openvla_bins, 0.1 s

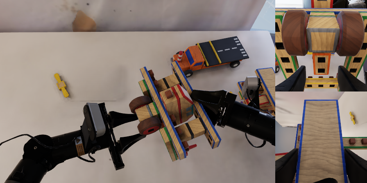R 143 23 569, -87 -33 36, 20 44 88, 63. L 0 86 570, 93 -22 28, 33 81 -47, 45. Camera 845, 0 -48 -88

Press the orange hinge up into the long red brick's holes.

128 128 128 128 128 128 58 128 128 128 128 128 128 116
